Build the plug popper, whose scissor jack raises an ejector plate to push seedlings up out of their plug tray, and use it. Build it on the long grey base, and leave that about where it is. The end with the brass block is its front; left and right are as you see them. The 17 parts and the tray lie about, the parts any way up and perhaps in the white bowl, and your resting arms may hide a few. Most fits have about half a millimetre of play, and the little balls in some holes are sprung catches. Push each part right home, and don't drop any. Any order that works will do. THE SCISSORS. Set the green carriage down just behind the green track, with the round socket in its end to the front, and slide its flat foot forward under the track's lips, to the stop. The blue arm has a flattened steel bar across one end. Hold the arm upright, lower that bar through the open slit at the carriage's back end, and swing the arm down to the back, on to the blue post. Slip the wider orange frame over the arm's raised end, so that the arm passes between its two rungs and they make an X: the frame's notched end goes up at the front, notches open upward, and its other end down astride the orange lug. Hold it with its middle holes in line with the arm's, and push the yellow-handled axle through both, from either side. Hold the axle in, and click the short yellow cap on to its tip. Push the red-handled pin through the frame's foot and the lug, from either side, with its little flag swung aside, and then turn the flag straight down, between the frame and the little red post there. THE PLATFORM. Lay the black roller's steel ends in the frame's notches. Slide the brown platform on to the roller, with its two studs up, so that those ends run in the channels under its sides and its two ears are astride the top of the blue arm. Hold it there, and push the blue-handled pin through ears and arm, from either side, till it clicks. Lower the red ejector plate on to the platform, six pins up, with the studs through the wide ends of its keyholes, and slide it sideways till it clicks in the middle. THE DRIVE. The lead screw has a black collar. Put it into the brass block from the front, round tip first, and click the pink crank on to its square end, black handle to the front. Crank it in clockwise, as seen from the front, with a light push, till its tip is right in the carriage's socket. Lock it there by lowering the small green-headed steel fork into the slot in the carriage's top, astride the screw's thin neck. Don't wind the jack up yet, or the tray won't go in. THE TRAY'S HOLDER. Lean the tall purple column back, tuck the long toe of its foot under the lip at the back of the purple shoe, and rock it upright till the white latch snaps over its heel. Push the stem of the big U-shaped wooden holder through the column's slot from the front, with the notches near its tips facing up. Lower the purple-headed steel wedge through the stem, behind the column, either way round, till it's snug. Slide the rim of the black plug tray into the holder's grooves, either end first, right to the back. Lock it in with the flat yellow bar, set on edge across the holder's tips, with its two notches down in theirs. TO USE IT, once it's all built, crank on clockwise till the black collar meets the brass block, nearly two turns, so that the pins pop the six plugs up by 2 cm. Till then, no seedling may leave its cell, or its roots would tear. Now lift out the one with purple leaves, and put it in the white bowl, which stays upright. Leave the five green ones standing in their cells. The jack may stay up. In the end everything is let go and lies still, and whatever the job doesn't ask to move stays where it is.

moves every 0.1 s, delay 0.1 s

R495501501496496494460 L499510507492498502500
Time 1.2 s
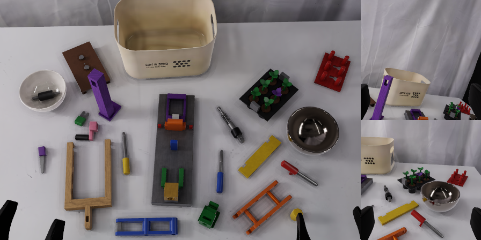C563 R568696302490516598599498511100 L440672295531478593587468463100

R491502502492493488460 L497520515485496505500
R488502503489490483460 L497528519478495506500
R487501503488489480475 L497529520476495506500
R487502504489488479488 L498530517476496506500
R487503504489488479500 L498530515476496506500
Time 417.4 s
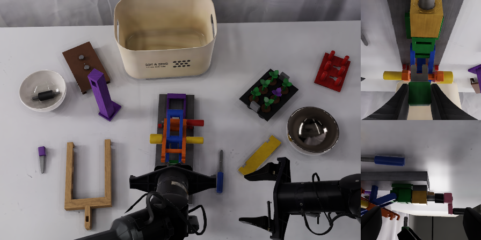C563 R533719315423562515484504401084 L497711330502575566400502500021

L500511499501503503490
L499508498501502503490
L499506498
L498505498
L498505498
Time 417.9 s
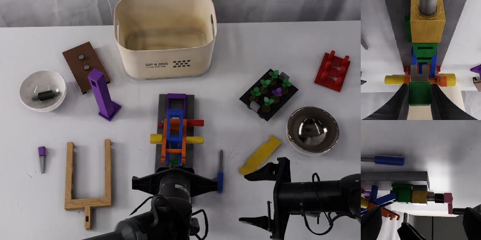C563 R533719315423562515484504401084 L497713330501574567400500502021

L497505498
L497505498
L497504498
L498504498
L498504498
L498504498
L498504498
L498504499
L498504499
L499502499
L499502499
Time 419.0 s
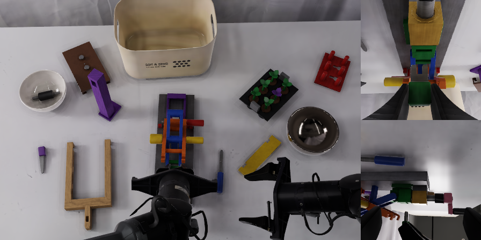C563 R533719315423562515484504401084 L497714329501575567400499502021

L499502500
L499502500
L499502500
L499502500
L499501500
L499501499
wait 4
L498504501
L498506501
L498508502
L497509503
L497509503
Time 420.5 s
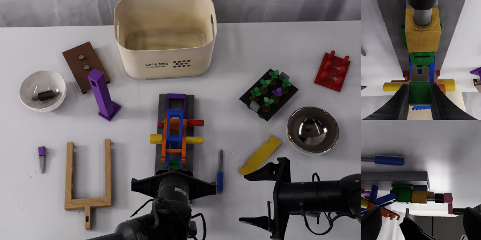C563 R533719315423562515484504401084 L497716329501575567400498504021

L497509503499499500490
L497506503
L497503503
L497502503
L497501503
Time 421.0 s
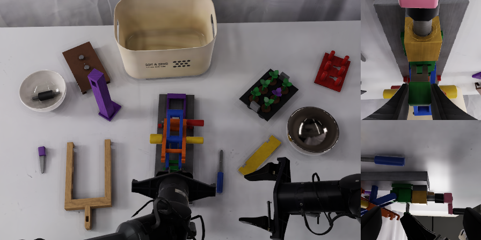C563 R533719315423562515484504401084 L497718329501575566400498504021

L497501502
L498501501
hold
hold
hold
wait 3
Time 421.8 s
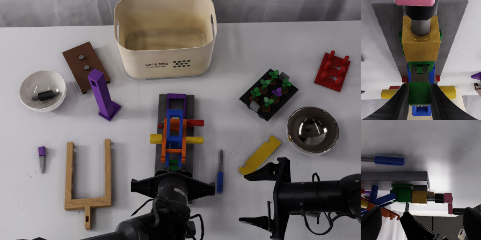C563 R533719315423562515484504401084 L496718330501575566400498504021

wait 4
L500503500
L500506500
L500508501500499500490
L500507500
L500504500
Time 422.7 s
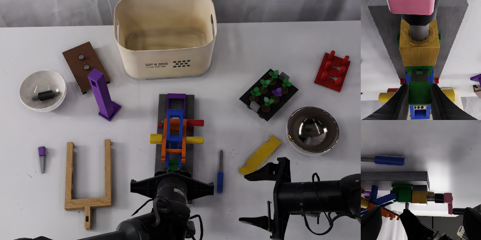C563 R533719315423562515484504401084 L496720330500575566400498502021

hold
hold
hold
L501503500
L500506500
L500506500499500500490
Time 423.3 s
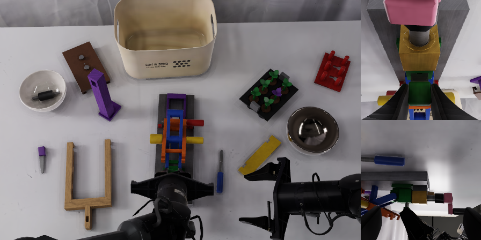C563 R533719315423562515484504401084 L496721330500575566400498502021

L500506500
L500507500
L500506500
L500504500
L500503500
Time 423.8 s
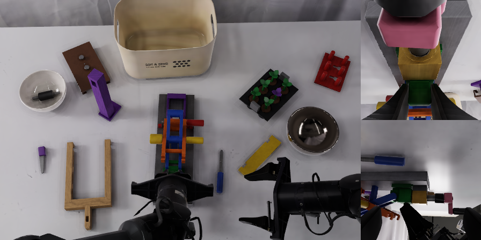C563 R533719315423562515484504401084 L496723330500575566400499502021

L500503499
L500503499
L500503500
L500503500
L500502499
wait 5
L500501499500501500514
L500501499500501500512
L500501500500501500510
hold
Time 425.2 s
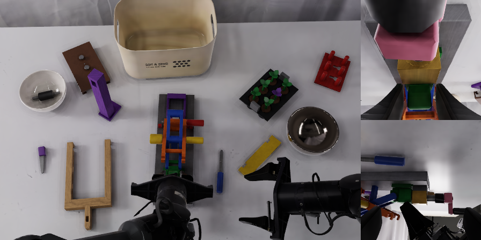C563 R533719315423562515484504401084 L496724329501576565400498503032

L501497501
L500497501
L500497501
L500497501
L501496502
L501496502
L501496502
L501496502
L501496502
L501496502
L501496501
L501496501
L501497501
L501497501
L501497501
L500479497501498498500
L500461492501497496500
L498460499501493490500
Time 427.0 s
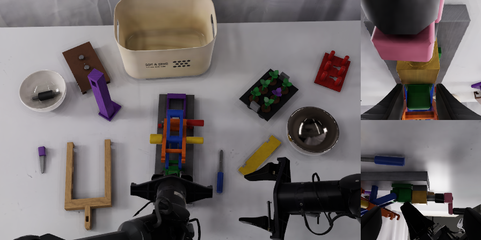C563 R533719315423562515484504401084 L495722329501576565400499502032

L498468507501490485500
L499484508501492488500
L500492505500495492500
L502495502500498496500
L502495500
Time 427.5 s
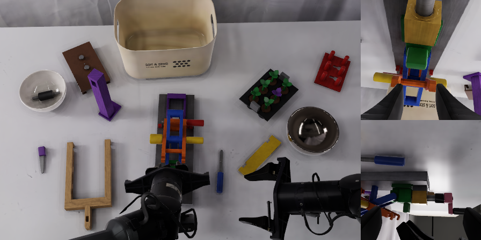C563 R533719315423562515484504401084 L494714331503574567401510493032

L502495500
L502495500
L502495500
L502495500
L502495500
L502496500
L502497500
hold
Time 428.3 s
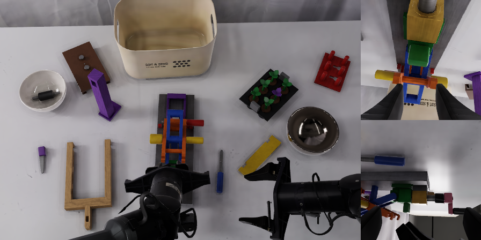C563 R533719315423562515484504401084 L494713331504574567401512493032

hold
L499496507500495493508
L498491513500491486508
L496488518500488481505
L496486520501487479500
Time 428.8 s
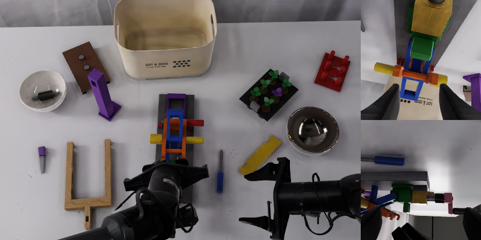C563 R533719315423562515484504401084 L494711333506574567403521487039

L495486519501488479500
L495486519501488479500
L493487518500488479500
L492489518499488480500
L490489517499489480500
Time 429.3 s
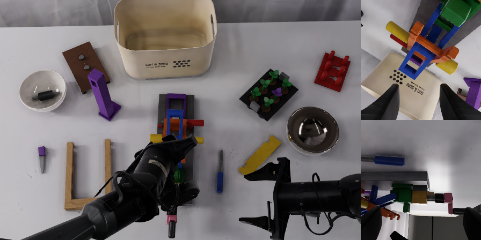C563 R533719315423562515484504401084 L491705342515569571418549470040

L490489516499489480500
L490489516499489479500
L490489515498489479500
L489490515498489479500
L488489514498489479500
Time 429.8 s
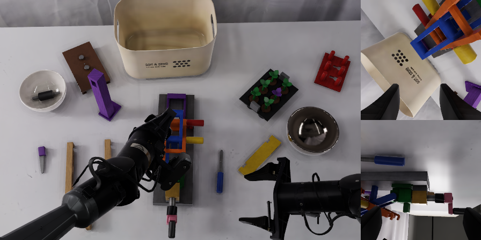C563 R533719315423562515484504401084 L487699349522563575443570458040

L487490514497489478500
L487491513497490478500
L487491513497490478500
L487492512496490478500
L486493512496491478500
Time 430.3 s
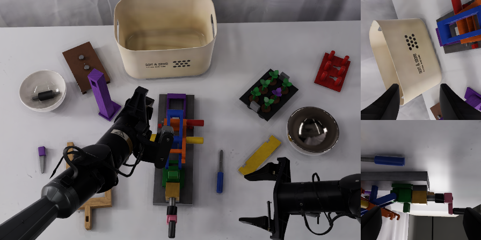C563 R533719315423562515484504401084 L481694356528556578475583450040

L486494511495491479500
L485495510494491478500
L485496509494491478500
L484497509493491477500
L484498509493491477500
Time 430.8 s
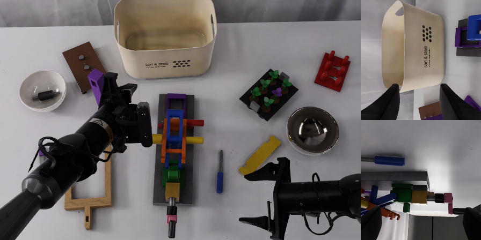C563 R533719315423562515484504401084 L474690361533550580508583445040

L484499508492491477500
L484500508491491477500
L484502507491492477500
L484505506491493478500
L483507506490493478500
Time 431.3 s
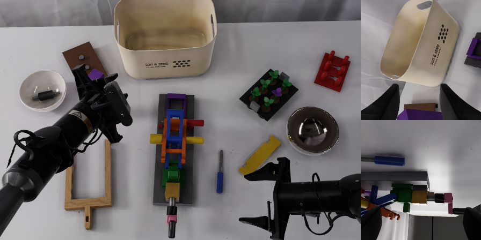C563 R533719315423562515484504401084 L466687365537545582541571443040

L483510506489493478500
L482513505488493478500
L483514504487493478500
L483515503487493478500
L483516502487493478500
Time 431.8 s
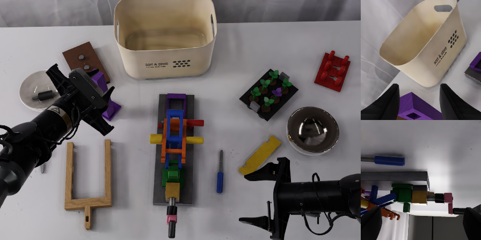C563 R533719315423562515484504401084 L458688368541541582567548443040

L482516501487494478500
L482517501487494478500
L483521501486494480500
L484526500485494481500
L490532499486497487500
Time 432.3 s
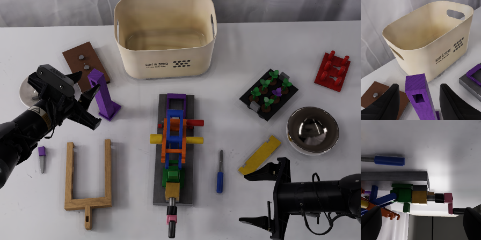C563 R533719315423562515484504401084 L450692370544540580583517446040

L496534498488499493500
L500532498491500498500
L501527497493501499500
L502523497494501500500
L501520497495501500500
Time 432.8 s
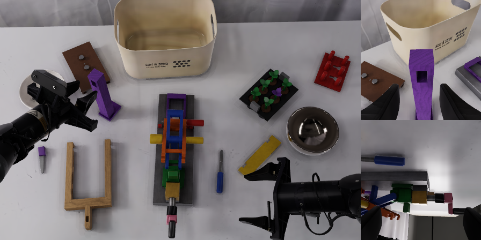C563 R533719315423562515484504401084 L448701370545545577585504448040

L501519497495501500500
L501518497496501500500
L501518497496501499500
L501517497496500499500
L501514497497500500500
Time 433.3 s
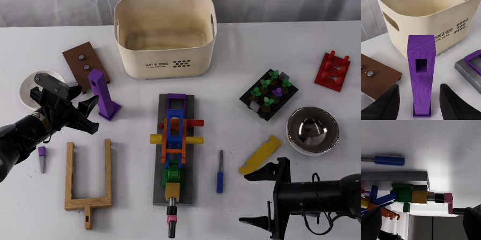C563 R533719315423562515484504401084 L448706370546548575585501447040

L501511497
L501509497
L501509498
L501509497
L501509497
L501509497
L501509497
L501509497
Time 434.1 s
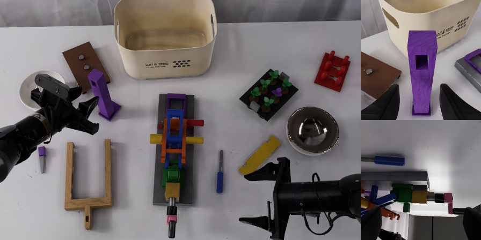C563 R533719315423562515484504401084 L447707370545548575585500448040

L501507498
L501504499
hold
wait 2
L505509507
L509515513
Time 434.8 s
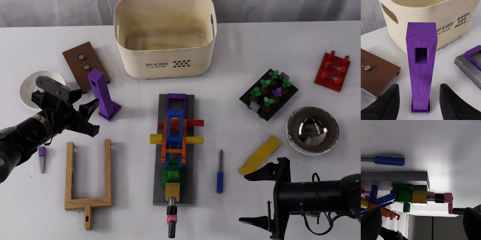C563 R533719315423562515484504401084 L447709369545550574585500448040

L511517516
L510512516
L508507514
L506505513
L505503511
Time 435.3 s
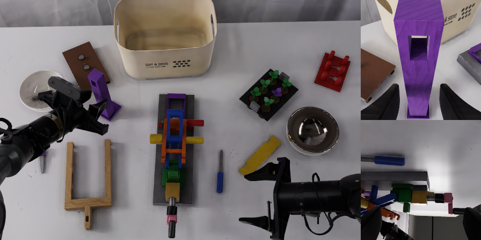C563 R533719315423562515484504401084 L451717374546551573585499448040

L505502510
L505502510
L505502509
L504502509
L503500508
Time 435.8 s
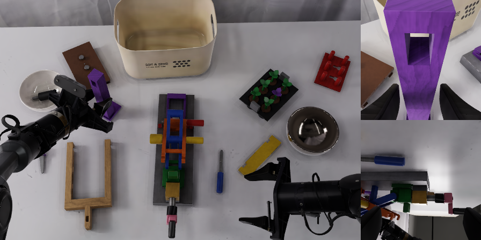C563 R533719315423562515484504401084 L453720376545551573585499448040

L502497506
L501496504
L501495504
L501495504
L501495504
L501496503
L501496503
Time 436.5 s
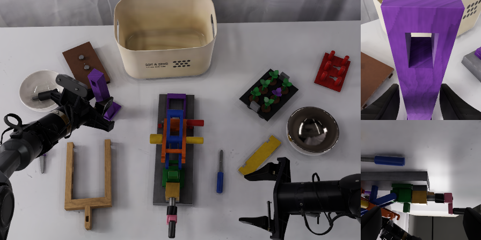C563 R533719315423562515484504401084 L453720377545551573585499448040

L501497502
L501497502
L501497502
L501497502
L501497502
L500497502
L500498501
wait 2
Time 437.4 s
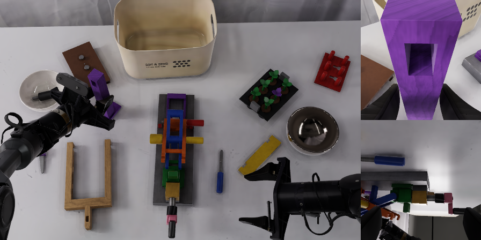C563 R533719315423562515484504401084 L453720378545550574585500448040

hold
L500499500500501499460
L500499500500501499460
L500499500500501499475
L501499500500501500476
L501499500500501499476
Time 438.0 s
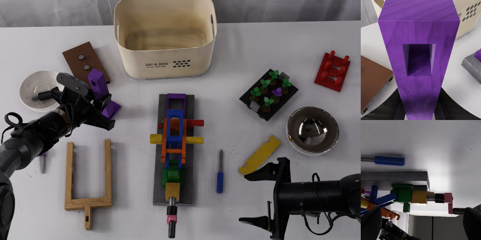C563 R533719315423562515484504401084 L453720378545550574585500447026

hold
hold
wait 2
L501485500
L501470500
R502497515501501500500 L508467500501497501490
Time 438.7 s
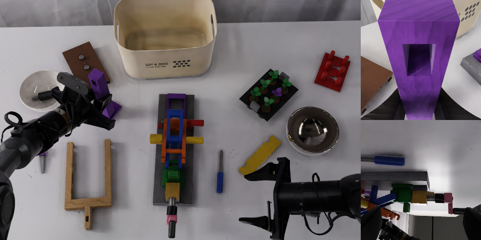C563 R533719315423562515484504401084 L454719378547551573585499447026

R503494530501503500500 L513468503502493504490
R505491541501505499500 L518474503502490505490
R504493532500504499500 L516482502501492504490
R504493532500504499500 L517484502500491503490
R504494536501504499500 L518484503500490503490
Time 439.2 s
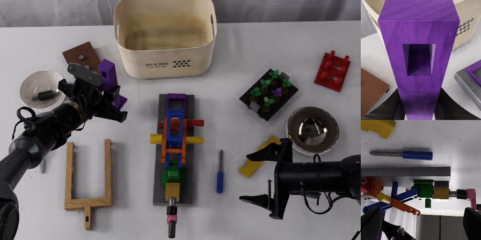C563 R534716326424562520480506402084 L460711378539553576588504452026

R504492542501505499500 L520483504500488503490
R503495532501504499500 L517485502500491502490
R503494532501504499500 L518486502500491502490
R503494536501504499500 L519486502499491503490
R504492543501505499500 L521486503498489503490
